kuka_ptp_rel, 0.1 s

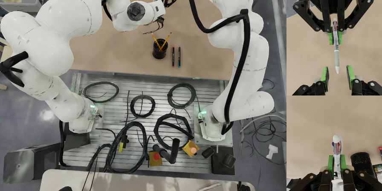R joints 14 46 17 -59 9 87 53, 580 -49 111, -43 20 -88, -43 -90 0, 9. L joints -47 6 9 -129 45 169 -55, 505 -13 137, 56 -26 -79, -42 -91 0, 32. Camera -161 21 983, 24 1 -97, 5 -100 0

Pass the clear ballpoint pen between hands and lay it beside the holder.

R: GRIP(0.0)
L: PTP_REL {A1 -0.04, A2 0.93, A3 0.21, A4 0.61, A5 0.26, A6 0.41, A7 -0.25}
L: GRIP(31.8)
